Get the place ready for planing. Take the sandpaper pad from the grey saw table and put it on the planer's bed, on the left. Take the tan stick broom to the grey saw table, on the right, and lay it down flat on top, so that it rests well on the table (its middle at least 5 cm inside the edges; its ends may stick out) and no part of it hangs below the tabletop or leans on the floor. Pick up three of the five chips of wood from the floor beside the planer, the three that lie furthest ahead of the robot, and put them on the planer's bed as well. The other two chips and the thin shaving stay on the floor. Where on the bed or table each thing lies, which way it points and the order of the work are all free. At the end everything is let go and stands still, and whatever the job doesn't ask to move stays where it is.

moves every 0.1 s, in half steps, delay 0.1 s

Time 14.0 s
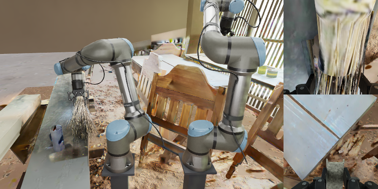C521 R629542582499594534583520447030 L391647569509594468596500527073

L500500500498500500460
hold
hold
hold
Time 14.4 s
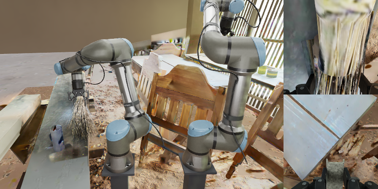C521 R629542582499594534583520447030 L392647569509594467596500527073

hold
L500484500
L500470500
L514444500494502497490
L526430500488506496490
L548410502477512494490
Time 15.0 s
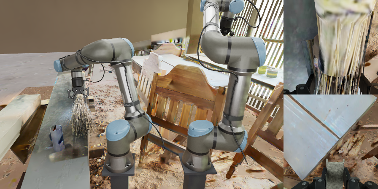C521 R629542582499594534583520447030 L393641569510593465597499526073

L559402499470518495490
L557400499478528496490
L545406495488536496490
L533416495501540496490
